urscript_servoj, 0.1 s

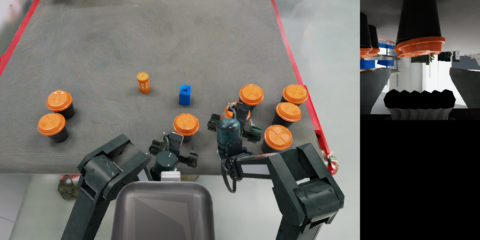R joints 19 107 44 40 36 15, 460 -196 135, 89 -30 -35, 32 95 -1, 87. L joints -42 130 43 67 -20 -5, 407 -5 50, 89 -31 -35, 33 95 0, 87. Camera -17 -1 842, 55 0 -84, 2 -100 2
servoj([0.3265, 1.8602, 0.7674, 0.7034, 0.6318, 0.2612]) # right
rq_move(2) # right
servoj([-0.7367, 2.2745, 0.7591, 1.1619, -0.3421, -0.0848]) # left
rq_move(0) # left

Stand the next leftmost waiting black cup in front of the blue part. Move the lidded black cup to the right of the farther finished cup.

servoj([0.3258, 1.8795, 0.7609, 0.7475, 0.6319, 0.2549]) # right
rq_move(1) # right
servoj([-0.7356, 2.2770, 0.7705, 1.1434, -0.3416, -0.0838]) # left
